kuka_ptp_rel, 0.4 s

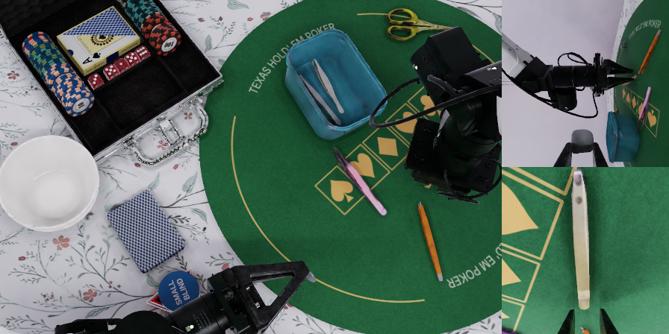R joints 23 109 68 -50 -1 43, 302 -273 23, -1 0 -100, -34 -94 1, 20. L joints -78 119 44 75 -17 90, 155 -80 136, 50 -87 0, 0 0 -100, 17. Camera -16 6 879, 36 -5 -93, -1 -100 5

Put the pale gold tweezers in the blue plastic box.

R: PTP_REL {A1 -0.06, A2 0.27, A3 -0.50, A4 0.78, A5 0.00, A6 -0.06}
R: GRIP(20.6)
L: GRIP(15.2)
